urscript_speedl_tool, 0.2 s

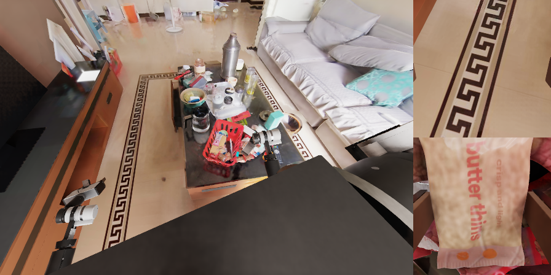R 295 817 492, 19 91 37, -61 41 -68, 50. L -643 836 261, -29 69 67, 92 -1 40, 74. Base. Head -23 54. Camera 867, 1 82 58, 100 -1 0

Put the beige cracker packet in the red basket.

speedl(in_tool([0.000, 0.000, 0.000, 0.00, 0.00, 0.00]), a=5) # right
rq_move(125) # right
speedl(in_tool([0.000, 0.000, 0.000, 0.00, 0.00, 0.00]), a=5) # left
rq_move(0) # left
set_base([0.000, 0.000, 0.00])
set_head([0.00, 0.00])
